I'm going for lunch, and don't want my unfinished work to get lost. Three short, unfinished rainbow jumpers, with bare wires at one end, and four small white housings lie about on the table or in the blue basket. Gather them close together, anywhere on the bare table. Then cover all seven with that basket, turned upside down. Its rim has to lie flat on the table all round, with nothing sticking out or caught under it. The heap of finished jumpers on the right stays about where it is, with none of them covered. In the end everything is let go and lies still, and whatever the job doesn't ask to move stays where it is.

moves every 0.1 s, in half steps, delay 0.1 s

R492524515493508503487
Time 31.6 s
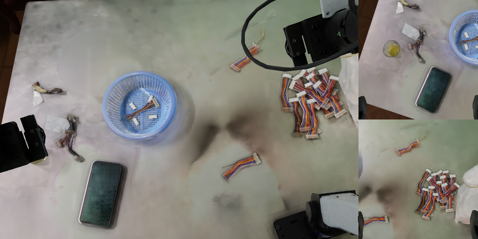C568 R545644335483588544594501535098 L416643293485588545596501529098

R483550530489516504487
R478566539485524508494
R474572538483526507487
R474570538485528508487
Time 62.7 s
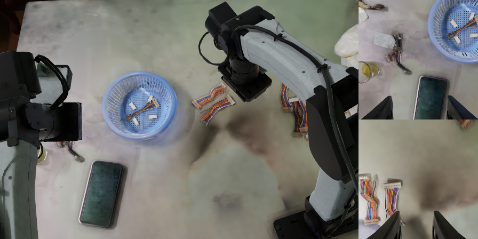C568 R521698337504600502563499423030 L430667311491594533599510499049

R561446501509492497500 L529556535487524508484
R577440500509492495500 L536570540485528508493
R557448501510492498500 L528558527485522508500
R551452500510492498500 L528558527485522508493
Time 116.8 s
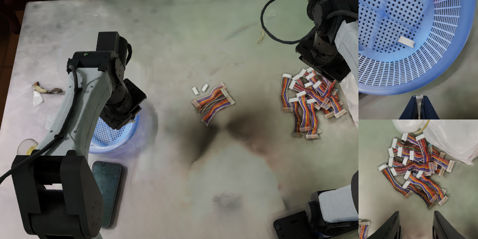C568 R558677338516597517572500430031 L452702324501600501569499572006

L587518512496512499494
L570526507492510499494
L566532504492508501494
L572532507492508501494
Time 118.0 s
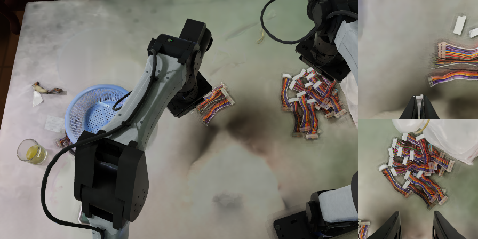C568 R558677338516597517572500430031 L487703331501600502582498558006

L572538507494514501494
L575544502491518503494
L573546501491518503494
L553544500493514503494
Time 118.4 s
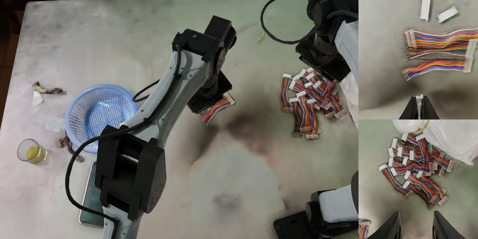C568 R558677338516597517572500430031 L499705333502600502586498551006

L545550497493518503494
L537554498493520503494
L529552496493518503494
L524558492491516503494
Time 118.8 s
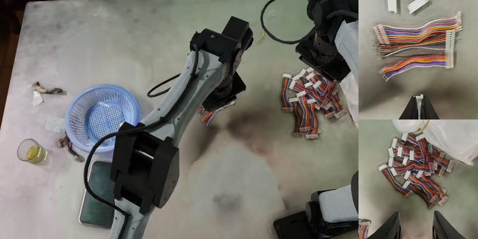C568 R558677338516597517572500430031 L505708334501600502589498545006

L519556493493514503494
L519556495493512503494
L516556490493510503494
L514558490491508503494
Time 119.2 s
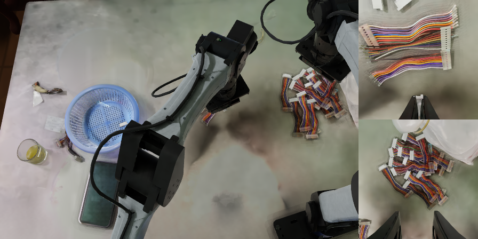C568 R558677338516597517572500430031 L507711334502600502591498542006

L508556489491506503494
L506556485489506504494
L505560483489506504494
L503564480489506504494
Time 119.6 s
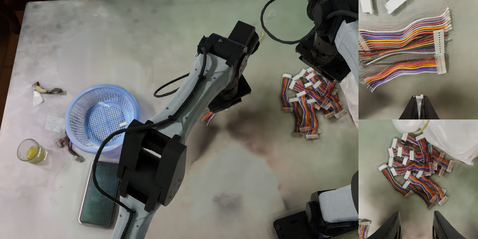C568 R558677338516597517572500430031 L507712336502600503591496542006

L503562480489506506494
L500558476487506506514
L501552478487506506514
L502552476487506506510
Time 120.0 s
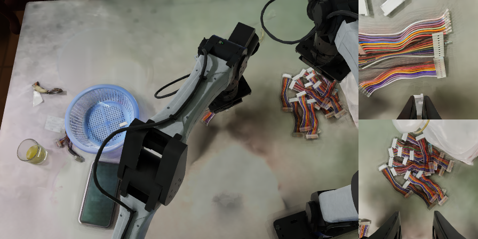C568 R558677338516597517572500430031 L508713336503600504591496542018

L501550478489506506500
L501550478489506506500
L501544480489504504500
L500528488493504503500
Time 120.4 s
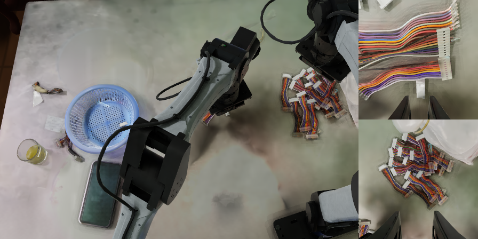C568 R558677338516597517572500430031 L508718334500600499592500540018

L499510496
hold
hold
hold
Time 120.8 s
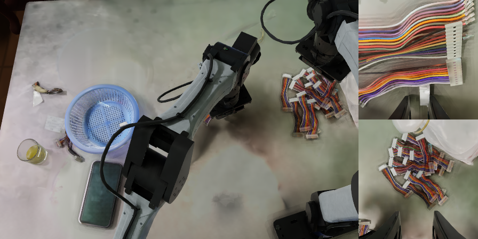C568 R558677338516597517572500430031 L508720333500600498592501539018

hold
hold
hold
L502496500
L502496502
